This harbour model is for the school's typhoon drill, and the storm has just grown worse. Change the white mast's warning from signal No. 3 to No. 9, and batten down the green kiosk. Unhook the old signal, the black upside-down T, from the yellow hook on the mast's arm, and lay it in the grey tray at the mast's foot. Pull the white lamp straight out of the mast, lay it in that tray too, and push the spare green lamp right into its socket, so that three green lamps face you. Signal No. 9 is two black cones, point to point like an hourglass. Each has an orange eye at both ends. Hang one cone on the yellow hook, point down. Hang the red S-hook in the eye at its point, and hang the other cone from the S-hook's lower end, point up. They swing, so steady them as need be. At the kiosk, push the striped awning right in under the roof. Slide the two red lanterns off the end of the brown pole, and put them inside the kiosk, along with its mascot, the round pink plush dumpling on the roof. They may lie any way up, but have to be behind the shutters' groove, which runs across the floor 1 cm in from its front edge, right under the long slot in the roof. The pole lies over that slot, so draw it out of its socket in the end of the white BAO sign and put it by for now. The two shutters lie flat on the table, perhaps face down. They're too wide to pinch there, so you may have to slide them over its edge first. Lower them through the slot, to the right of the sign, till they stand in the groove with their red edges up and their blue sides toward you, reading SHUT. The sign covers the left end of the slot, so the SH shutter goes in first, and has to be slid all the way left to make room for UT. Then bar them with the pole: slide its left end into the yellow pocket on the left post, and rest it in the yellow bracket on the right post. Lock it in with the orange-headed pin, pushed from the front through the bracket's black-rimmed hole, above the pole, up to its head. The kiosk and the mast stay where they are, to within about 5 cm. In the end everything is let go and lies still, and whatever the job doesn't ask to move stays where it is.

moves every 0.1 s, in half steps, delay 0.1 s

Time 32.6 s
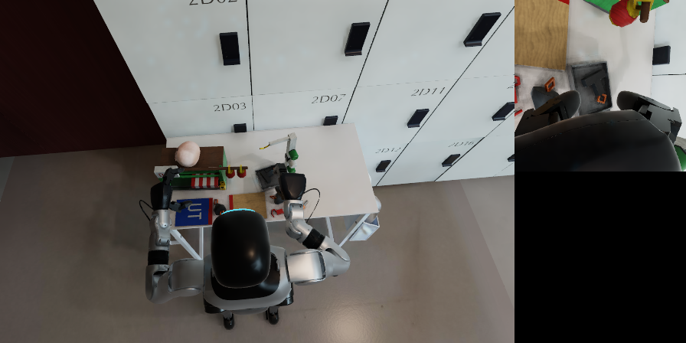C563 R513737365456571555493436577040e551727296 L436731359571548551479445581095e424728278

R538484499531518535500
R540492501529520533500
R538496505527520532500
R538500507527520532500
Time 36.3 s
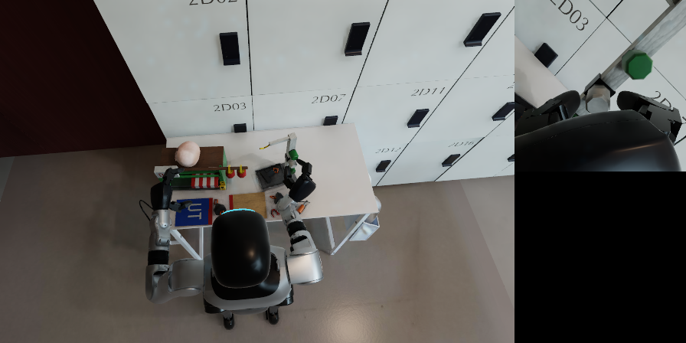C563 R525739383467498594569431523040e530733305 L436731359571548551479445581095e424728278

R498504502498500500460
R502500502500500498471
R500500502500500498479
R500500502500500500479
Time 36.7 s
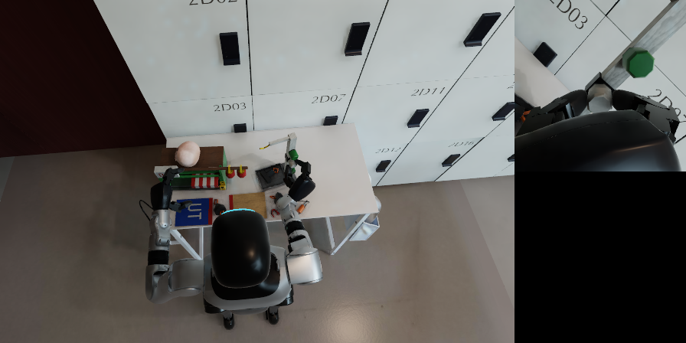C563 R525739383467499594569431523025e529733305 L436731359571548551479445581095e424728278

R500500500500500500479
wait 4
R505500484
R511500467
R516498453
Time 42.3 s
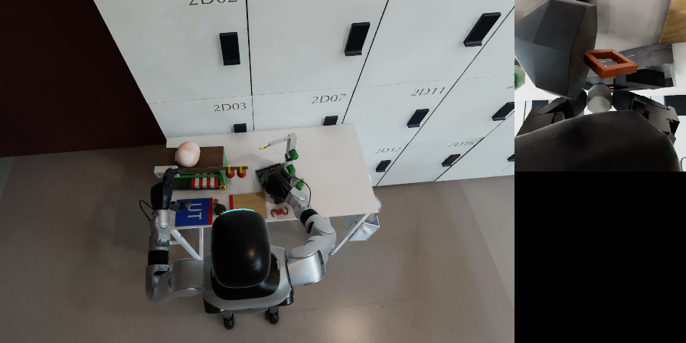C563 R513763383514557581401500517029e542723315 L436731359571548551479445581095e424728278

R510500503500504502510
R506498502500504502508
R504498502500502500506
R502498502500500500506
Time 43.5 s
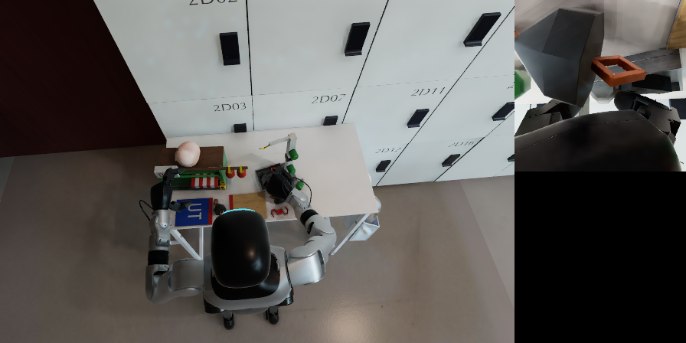C563 R514763384516557581402500519033e543723315 L436731359571548551479445581095e424728278

R497494492500500500505
R495488482500500500505
R492482473500498500505
R491478467500498500505
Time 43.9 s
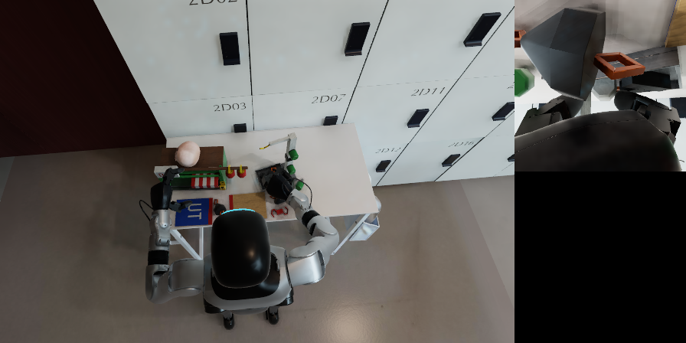C563 R515761381516558580402500520034e546722313 L436731359571548551479445581095e424728278

R492468453498504500511
R493460439494508502511
R513468437490516505509
R535480445487520509507
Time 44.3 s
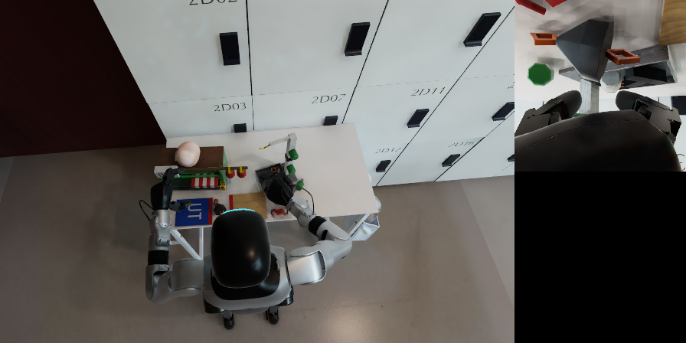C563 R516756372521561577403502525038e554719308 L436731359571548551479445581095e424728278

R546490456487524509506
R532490477493516507506
R524502496496514506506
R528514506496512504505
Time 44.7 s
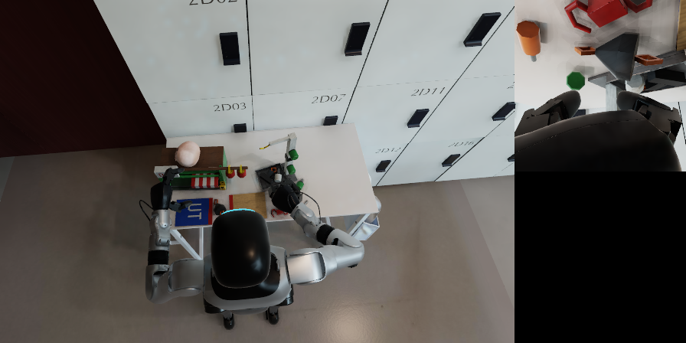C563 R522756366526566570406500534040e559717303 L436731359571548551479445581095e424728278

R533520509494514503505e500498504
R532518507494512503505e500498504
R526518504494510502505
R522514504496508502505
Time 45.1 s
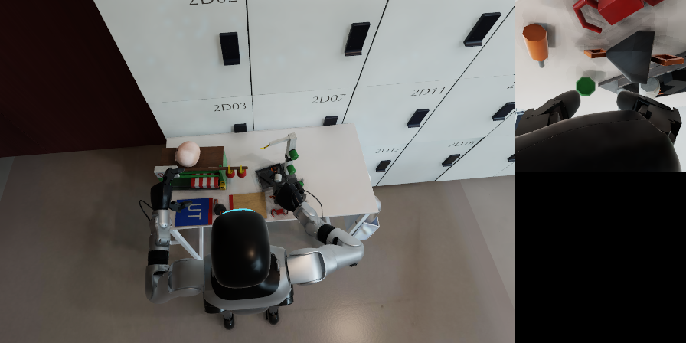C563 R527759368529569566409500541040e559717303 L436731359571548551479445581095e424728278

R518512503496506502505
R516510503498506502505
R518510503498506502505
R516510503498506502505
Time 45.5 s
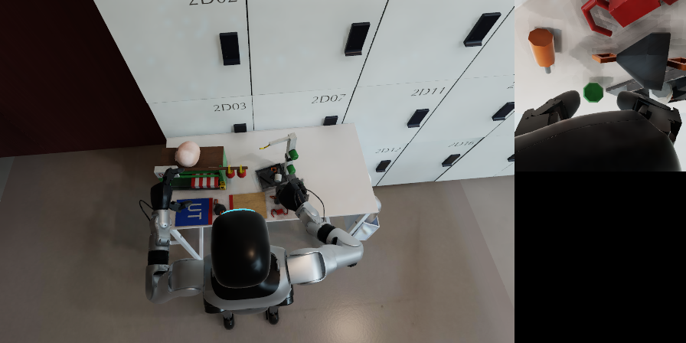C563 R529761368531571563410500543040e558717303 L436731359571548551479445581095e424728278

R514508503
R508504501
R506500500
hold
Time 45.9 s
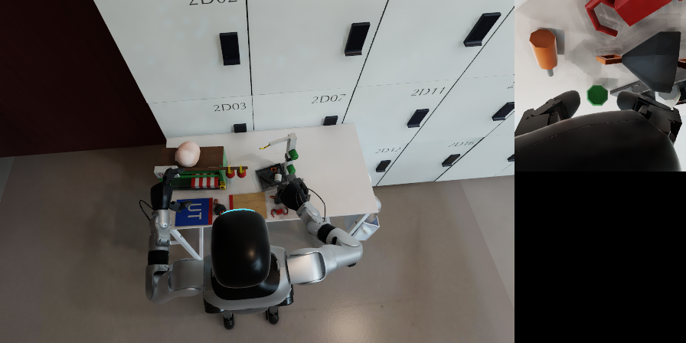C563 R530762369531572562411500545040e558717304 L436731359571548551479445581095e424728278

hold
hold
hold
hold
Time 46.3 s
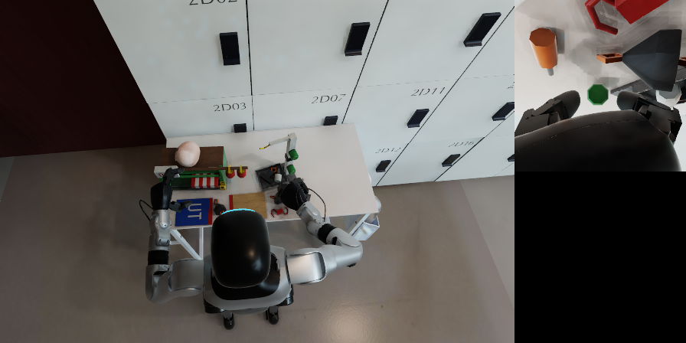C563 R530762369531572562411500545040e558718303 L436731359571548551479445581095e424728278

hold
hold
R503510506
R507518511
R511520515
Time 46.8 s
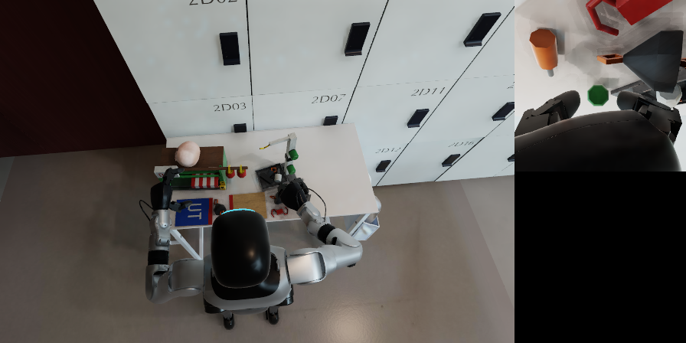C563 R531763369531572562411500545040e558718304 L436731359571548551479445581095e424728278

R507512513
R505508510
R505508512
R505510514
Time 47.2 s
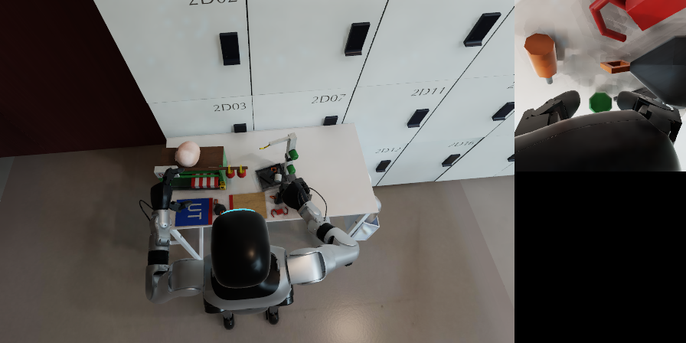C563 R532765370532572562411500545040e556719304 L436731359571548551479445581095e424728278

R505510514
R505510512
R503506510
R501502508500502500460
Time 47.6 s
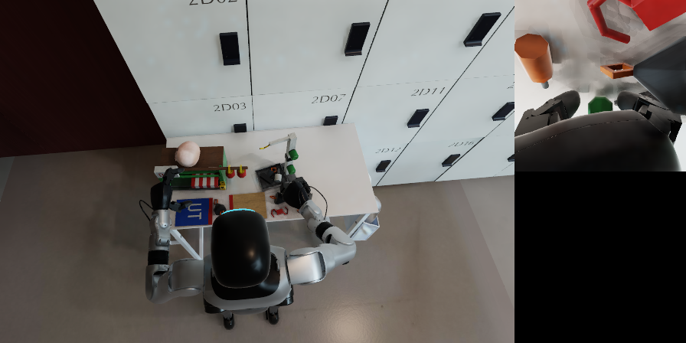C563 R533767372531572562411500545040e554720306 L436731359571548551479445581095e424728278

R500502504498502500460
R498502502498500500471
R498502502498500500479
R496502500498500500479
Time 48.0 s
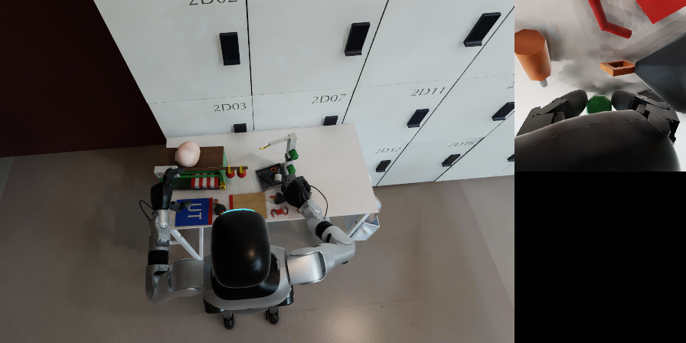C563 R533767373532572562411500545025e554720306 L436731359571548551479445581095e424728278

R498502500500500500479
hold
hold
hold
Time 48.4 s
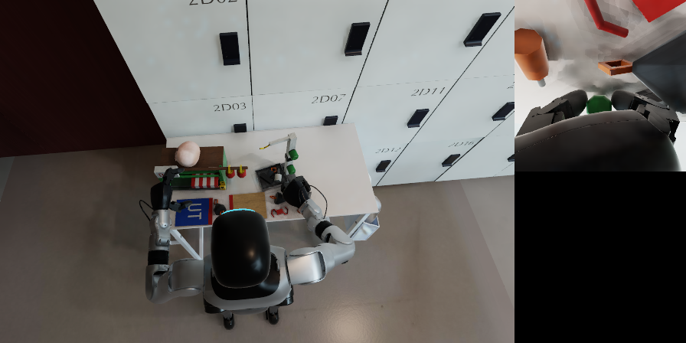C563 R533767373532572562411500546025e554720306 L436731359571548551479445581095e424728278

hold
R500488500498498496490
R500476500499496490490
R496466500498490480490
R494458503500484470490
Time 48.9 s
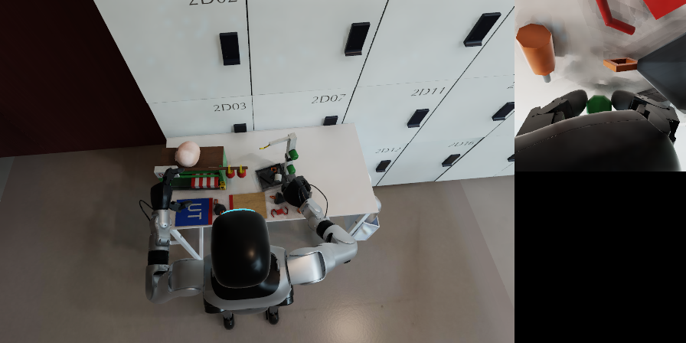C563 R533765373535571561411506544025e556717307 L436731359571548551479445581095e424728278

R494456502501482462490
R492458497499480460490
R492458495499480460490
R497458494499480460490
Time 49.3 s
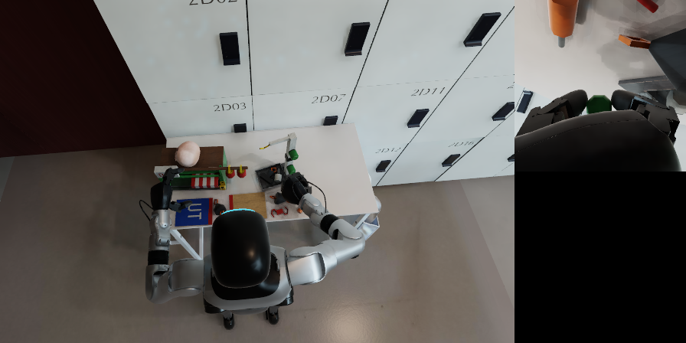C563 R533758373544563564410528534025e560711309 L436731359571548551479445581095e424728278

R495460492499480460490
R495462492499480458490
R495462494501480458490
R497462492501480458490
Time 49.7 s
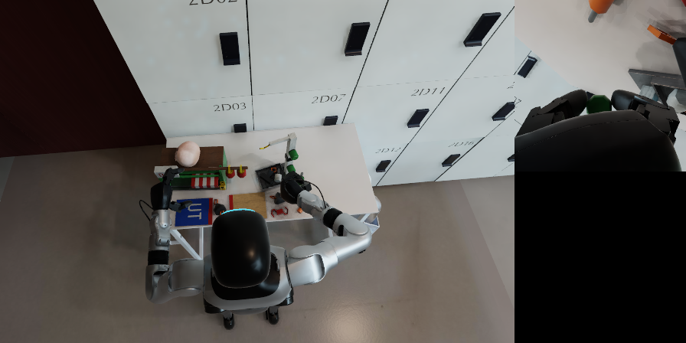C563 R532752371550552569417551522025e562704310 L436731359571548551479445581095e424728278

R497464494499480460490
R497466494499480460490
R496468496499480458490
R498468498501480458490
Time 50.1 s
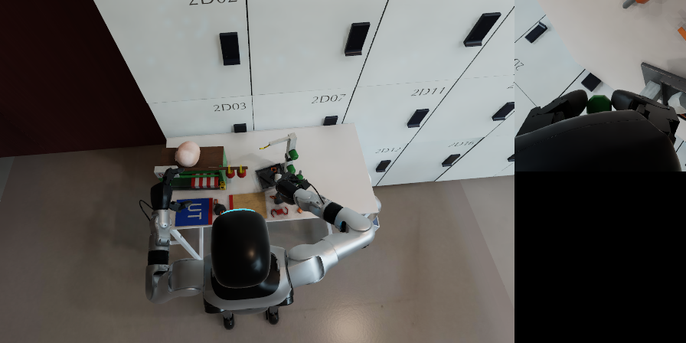C563 R531746370552541575429570511025e562698313 L436731359571548551479445581095e424728278

R498472500499480458490
R500474502499482458490e488468521
R500476506499482458490e486470525
R498482504499482458490
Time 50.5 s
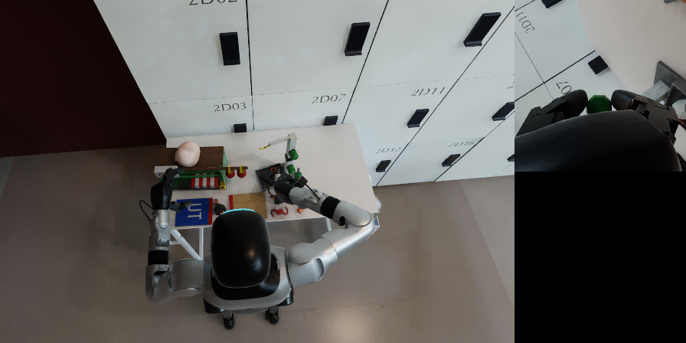C563 R530741371551528582448586503025e560694316 L436731359571548551479445581095e424728278

R498488506497482458490
R497484514499480458490
R499486518501484464490
R500488520503486468490
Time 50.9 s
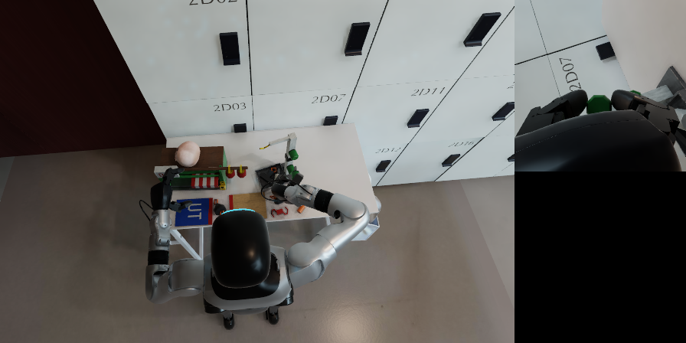C563 R528740371546520586468595495025e557691320 L436731359571548551479445581095e424728278

R500490522502488472490e474476524
R501488518503492482490e480472518
R505496508501498492490
R506504500
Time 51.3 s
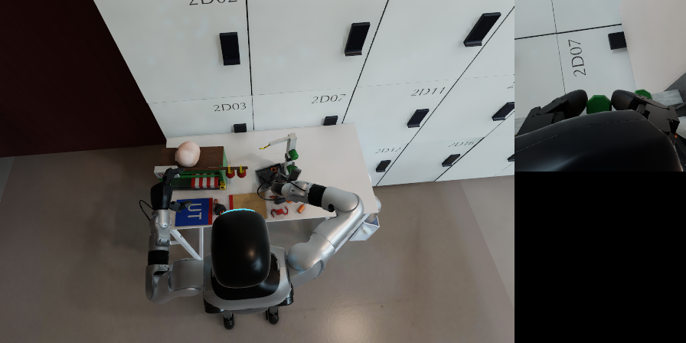C563 R528739373542513590484598493025e553688324 L436731359571548551479445581095e424728278

R502496506
R497492508
R497490508
R498492506
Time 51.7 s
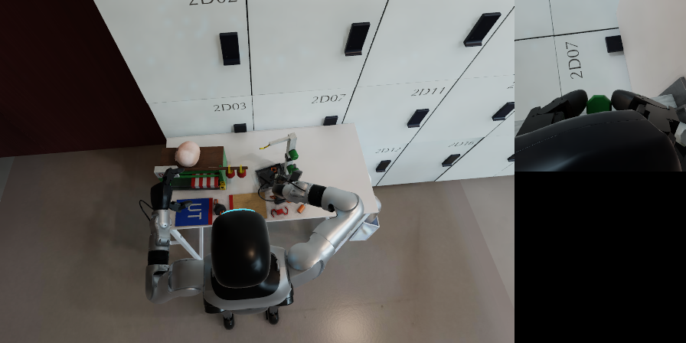C563 R528739373542513590484598493025e553688324 L436731359571548551479445581095e424728278

R498494506
R498494504
R500496502
hold
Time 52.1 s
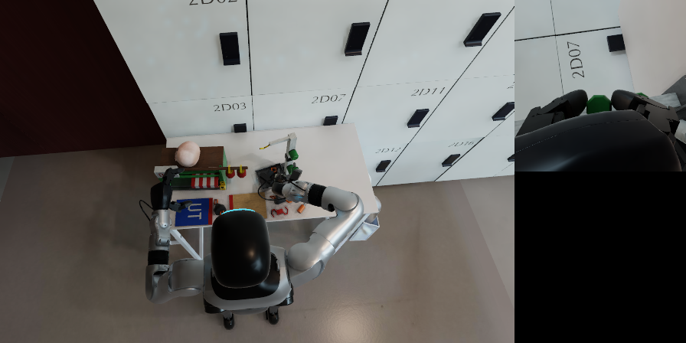C563 R528738374543513590483598494025e553687324 L436731359571548551479445581095e424728278

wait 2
R502500502504492500490
R502500502506484502490
R504498504510472503490
R504504500508466503490
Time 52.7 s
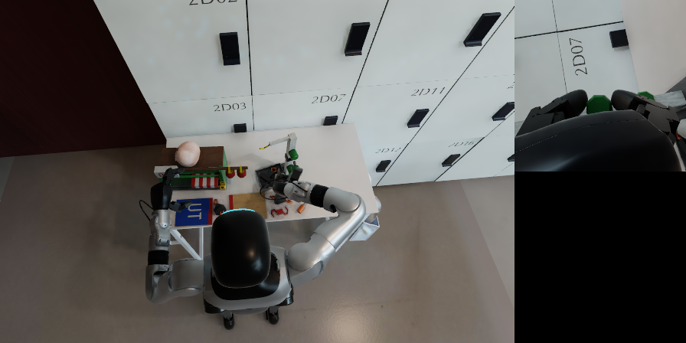C563 R528736375536510593482598497025e553684323 L436731359571548551479445581095e424728278

R506512497506464502490
R517526487502466502490
R523526488500482500490
R527520490
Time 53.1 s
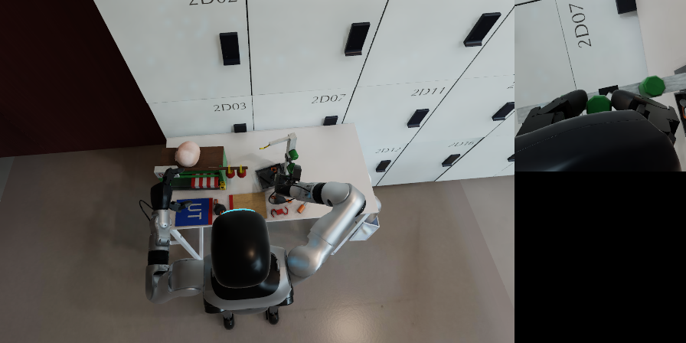C563 R527736376514505599479598498025e550676324 L436731359571548551479445581095e424728278

R521514494
R512510497
R510508497
R508508497
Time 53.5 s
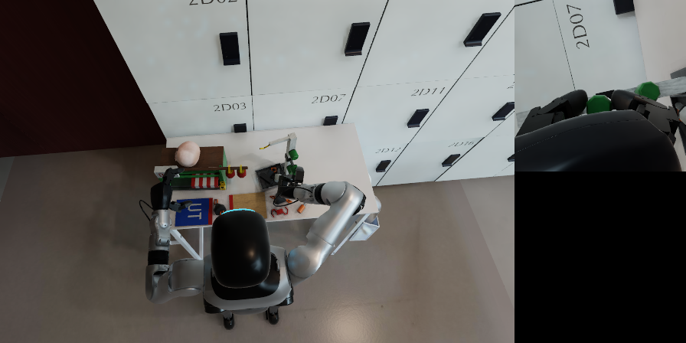C563 R528737375515505599479598498025e548675325 L436731359571548551479445581095e424728278

R506506498
R504504498
R504502500
hold
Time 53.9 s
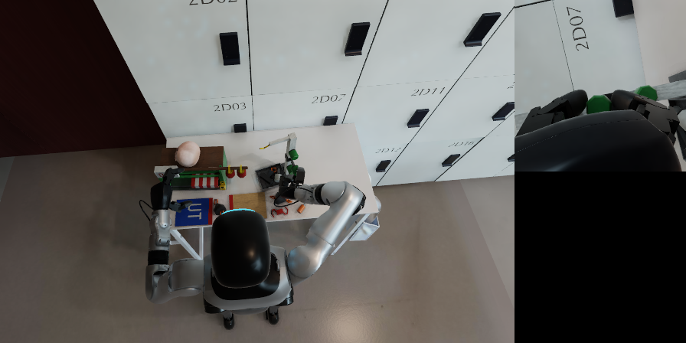C563 R529737375515505599480598498025e548675325 L436731359571548551479445581095e424728278

hold
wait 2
R498504502
R496506504
R494504505
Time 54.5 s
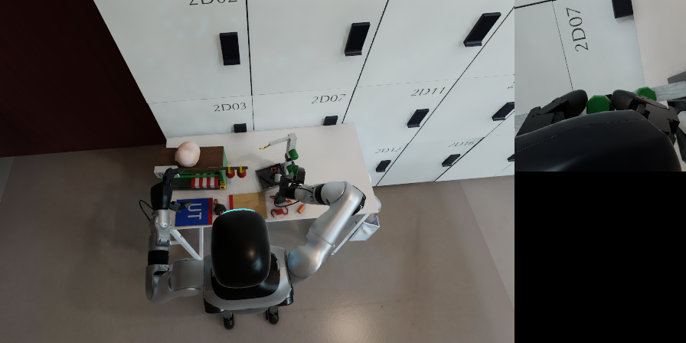C563 R529738375515506599480598498025e548675325 L436731359571548551479445581095e424728278

R493500507
R495500508
R497502508
R495502508
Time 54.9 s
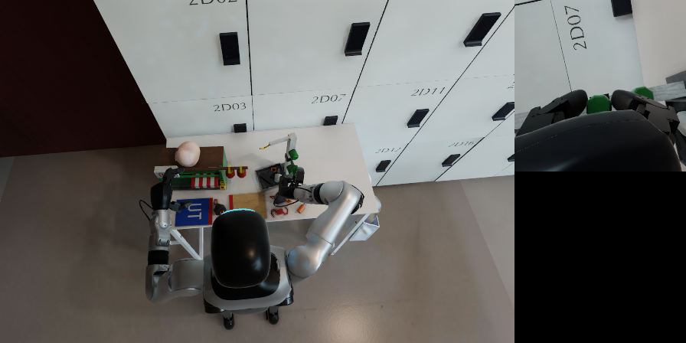C563 R529739376515505599481598498025e548676326 L436731359571548551479445581095e424728278

R495500508
R495498510
R495498510e506508498
R495498508e508508497
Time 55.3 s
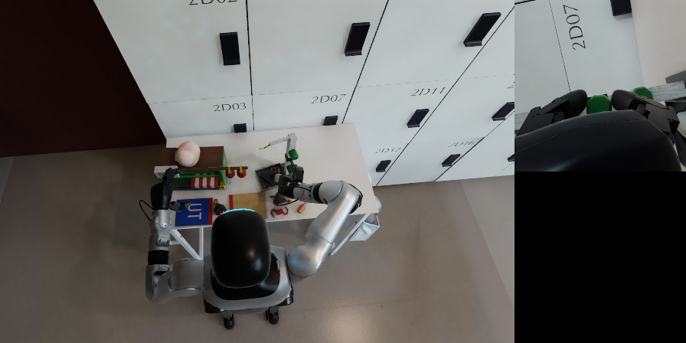C563 R528739377515506599480598497025e547677326 L436731359571548551479445581095e424728278

R496494506
R494492505
R498494504
R498496504
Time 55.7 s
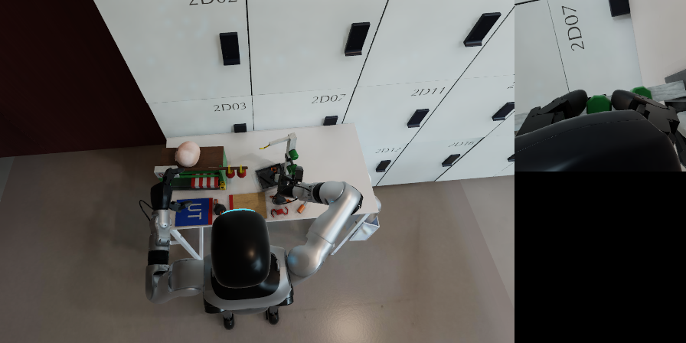C563 R528739377515506599480598497025e548678326 L436731359571548551479445581095e424728278

R498496502
R498496502
R498496502
R498496502
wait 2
R498498506
R497496510500496500490
R497496514
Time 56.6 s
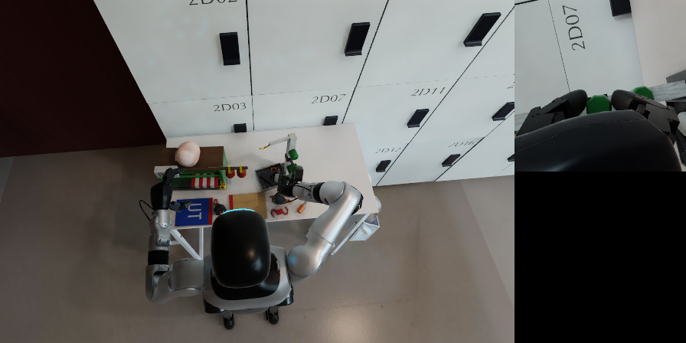C563 R528739378515505599480598498025e548678326 L436731359571548551479445581095e424728278

R495498514
R497502514
R495502514
R495502514
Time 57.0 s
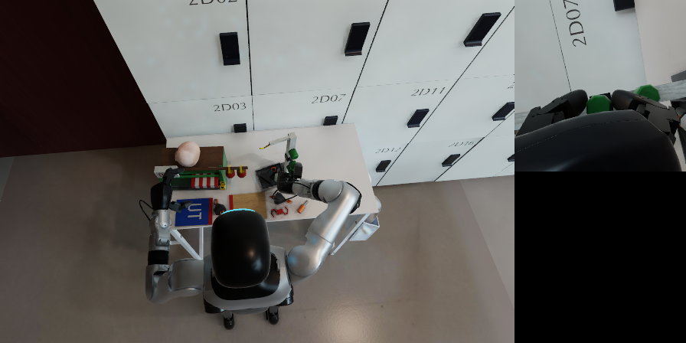C563 R527738381513505599481598498025e547678327 L436731359571548551479445581095e424728278

R495502516
R495502516
R495502516
R495502510
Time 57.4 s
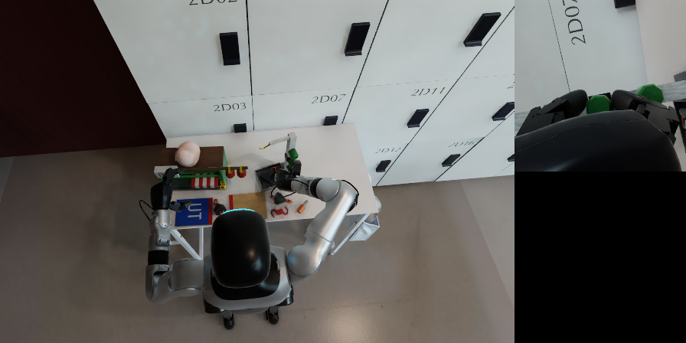C563 R526738384513505599481598498025e546679328 L436731359571548551479445581095e424728278

R498502506
hold
hold
hold
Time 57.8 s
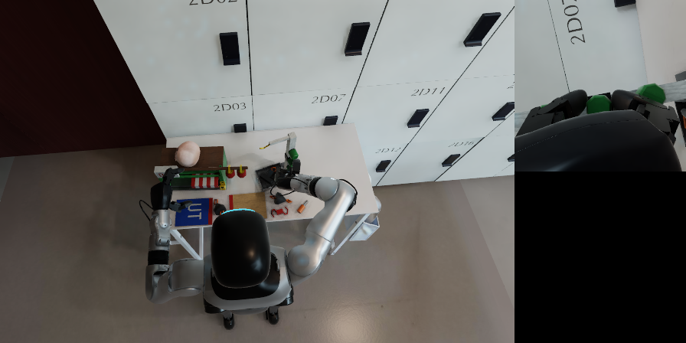C563 R526738384513505599481598498025e545679328 L436731359571548551479445581095e424728278

R500502500500500502519
R500502500500500502519
R500502500500500500515
R502502498500500498509
R504504498498500498507
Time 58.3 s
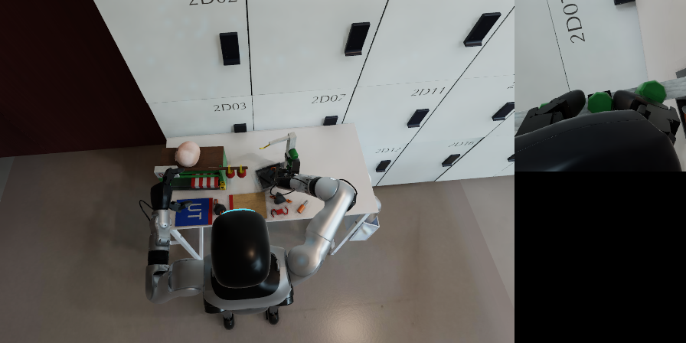C563 R525738384513505599480598498031e545679328 L436731359571548551479445581095e424728278

R504502498498500500506
R504502498500500500506
R502502498500500500506
R495500492500500500505
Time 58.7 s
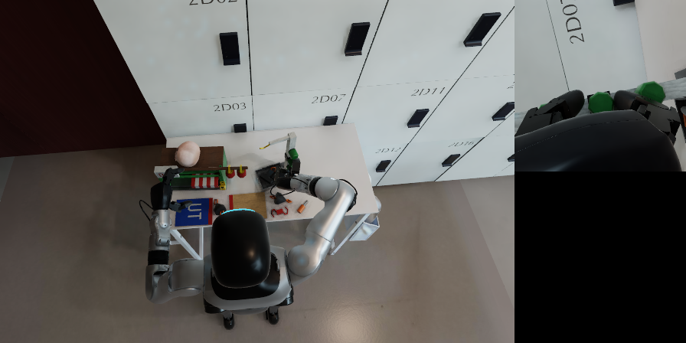C563 R526738384513505599479598498032e545679328 L436731359571548551479445581095e424728278

R487500485500502500505
R482498476500500498505
R478496476500500500505
R469496465498504500505 L508504497499506510460
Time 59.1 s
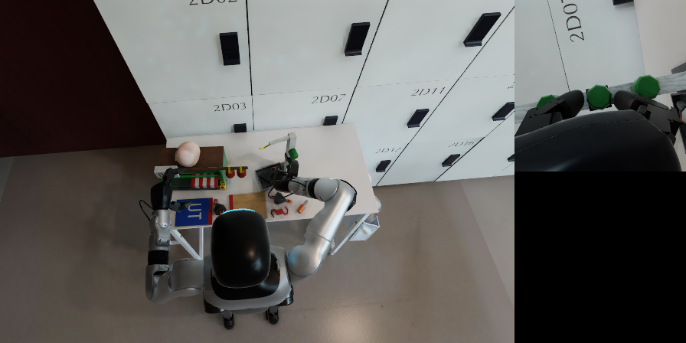C563 R523738381513505599480598498032e544678328 L436731359571548551479445581095e424728278

R465496459498508500505 L515506491500512520460
R467494459496520500505 L527512486500520530469
R477494466494532502505 L534514483499524536483
R487496469490540499505e485502507 L538516481499526538493
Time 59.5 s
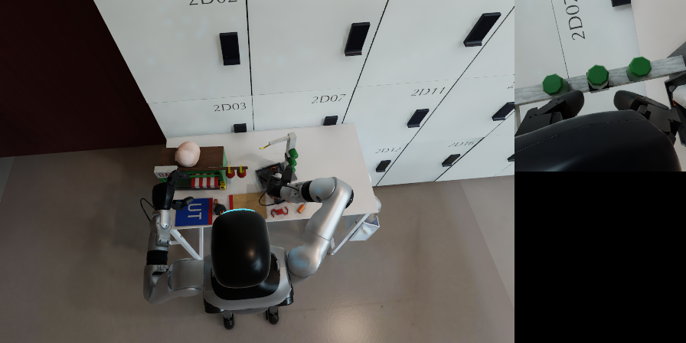C563 R518738375524506597480598498032e542677329 L440732357568558545495443582058e423726278

R492494471490544499505e487504507 L538518481499526540500
R494492471490542501505 L538520481497526540500
R498494472490542501505 L538522481497526540500
R504496472490544501505 L538522483499526540500
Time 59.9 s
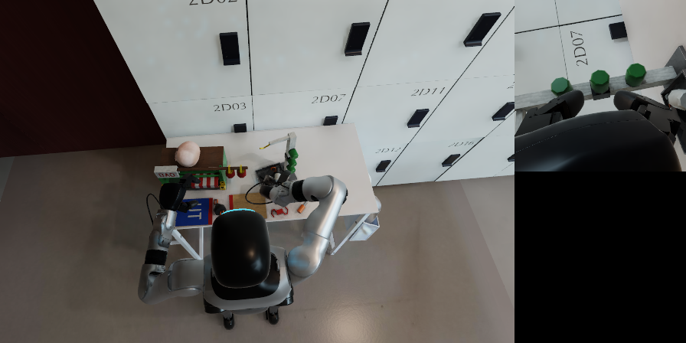C563 R518737370548511587481598498032e539677330 L446736353559574534521446582057e420724278

R508494477492544501505 L538522483499526540500
R520492478492544501505 L538524483499524540500
R528492476492544501505 L535524485499524538500
R540490471492544503505 L533526487499524538500
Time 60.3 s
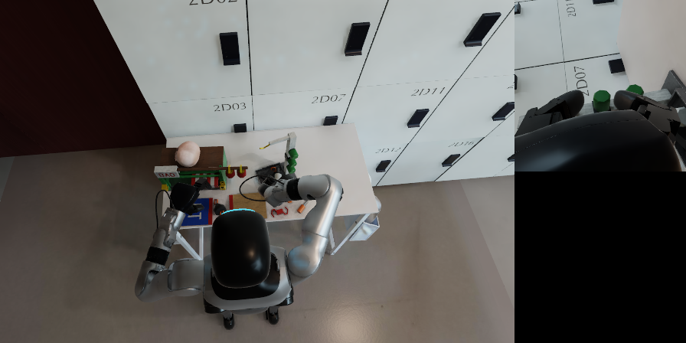C563 R522736366570515570481598498032e538677331 L453740350545586525545454577057e419723280

R551490470492544503505 L531528487499526540500
R559490469492542503505 L529532486499526540500
R561492469492540503505 L525534488499524540500
R565492471492540503505 L521538490499524540500
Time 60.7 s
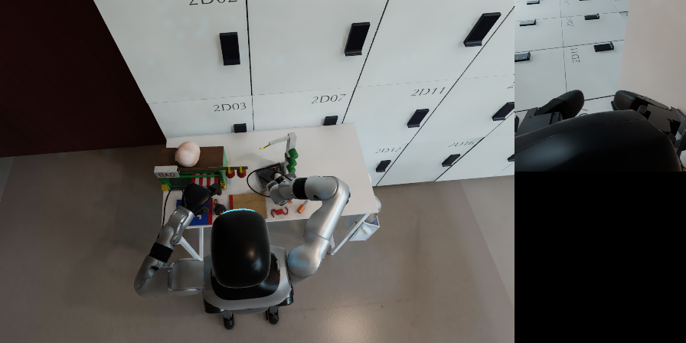C563 R533735361586519547479598499032e543676328 L458745348527594519565468568057e419722283

R560494473490538503505 L519538492499524538500
R538496481492526503505 L510528495498518526500
R531496488494522503505 L504526498498514522500
R529496490496522504505 L504526500498512522500
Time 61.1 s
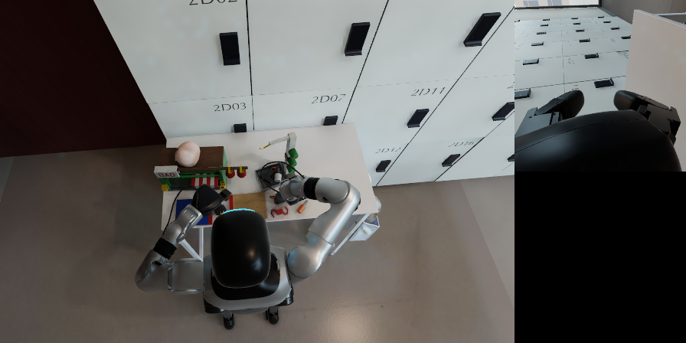C563 R542734357593522529477597498032e548674325 L461750346512598516578481560057e419722286

R531494490496522504505 L504526502500512522500
R525496492496516504505 L502522502499510518500
R512498495496508502505 L502520502499510516500
R502498498498504502505 L502518502499510514500
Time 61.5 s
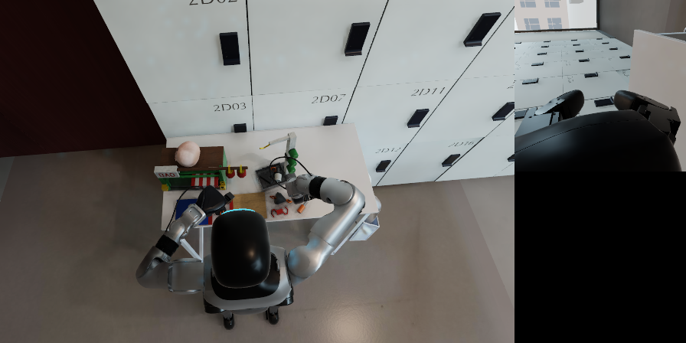C563 R548734355596524517476597499032e550674324 L461754347502599515584490554056e419722289

R498498502500500500505e504506498 L502518504501510514500
R498498502500500500505e506506498 L500518504501510514500
R496496504502498502505 L500518504501508512500
R496496506504498500505 L502516504501508510500
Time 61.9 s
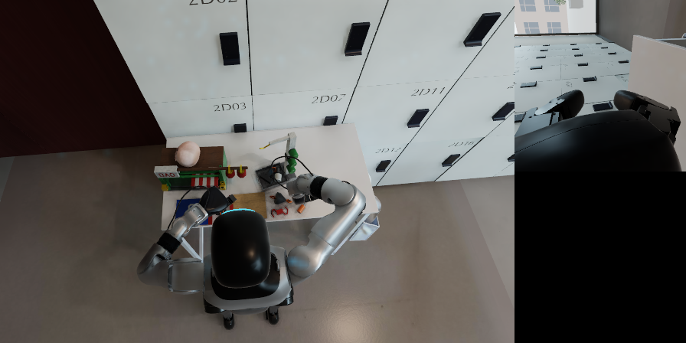C563 R548734355596524516476597498032e550675324 L461757347494599515587498549056e420722291

R498498504502498500505 L502508504502504506500
R496498502502498500505 L502502504
R498500500500500500505 L502498504
R500500500500500500505 L502498504
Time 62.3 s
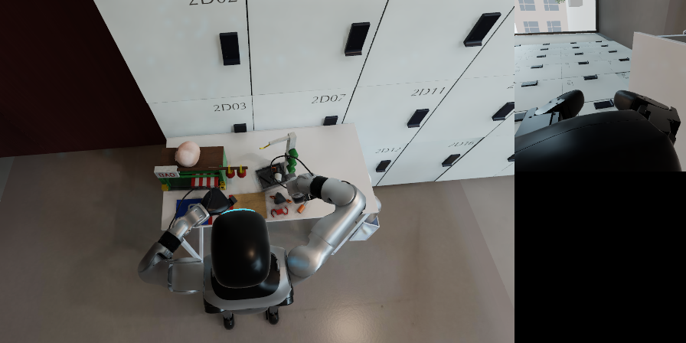C563 R547733355596524517476597499032e550675324 L461759347492599515588500547056e420722292

R502502500500500500505 L502498504
R502502498500500500505
R500500500500500500505
R500500500500500500505
